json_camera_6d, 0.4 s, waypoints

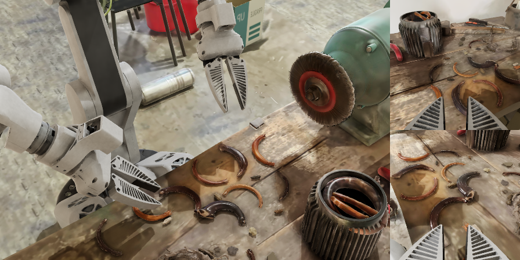R -84 128 928, 70 46 55, 11 69 -71, 32. L 84 -57 1041, 20 96 -18, -97 16 -18, 32. Base. Camera 770, 0 -73 -69
{"right": {"position": [-0.084, 0.128, 0.928], "rotation": [0.707, -0.556, -0.437, 0.106, 0.695, -0.711], "gripper": 0.032}, "left": {"position": [0.084, -0.057, 1.041], "rotation": [0.143, -0.211, -0.967, -0.970, 0.164, -0.179], "gripper": 0.032}, "base": [0.000, 0.000, 0.000]}

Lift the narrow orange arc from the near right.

{"right": {"position": [-0.110, 0.144, 0.903], "rotation": [0.738, -0.542, -0.401, 0.106, 0.681, -0.725], "gripper": 0.034}, "left": {"position": [0.084, -0.056, 1.042], "rotation": [0.144, -0.213, -0.966, -0.970, 0.161, -0.180], "gripper": 0.034}, "base": [0.000, 0.000, 0.001]}
